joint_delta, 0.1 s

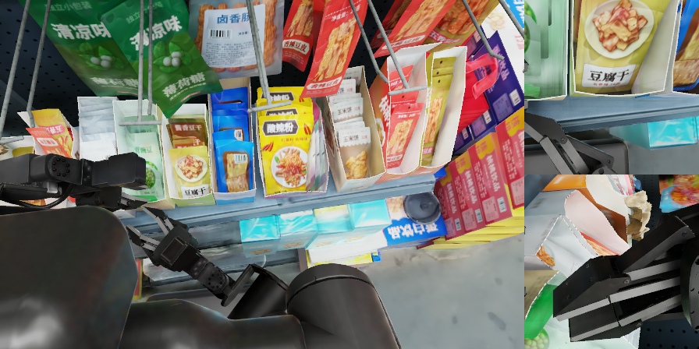R joints 27 -23 40 -115 4 -9 2, 240 71 63, 66 74 -9, 74 -67 0, 38. L joints -34 41 -68 -147 -52 85 -92, 284 63 114, 11 -36 -93, -99 1 -12, 21. Camera 63 -156 753, 35 -4 -94, -10 -100 1

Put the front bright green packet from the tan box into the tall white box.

R507495501500502492497501 L510502505502504492510499
